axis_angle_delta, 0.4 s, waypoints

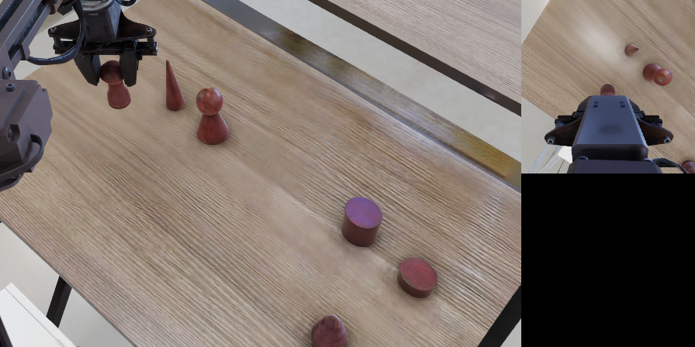R 289 220 130, 3 4 -100, 63 -78 -1, 27. Camera 31 -188 586, 45 37 -81, 63 -78 0

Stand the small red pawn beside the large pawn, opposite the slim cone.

position: 6.5 -11.6 0.2; rotation: -0.72 0.23 -0.65 1.4; gripper: 0.0
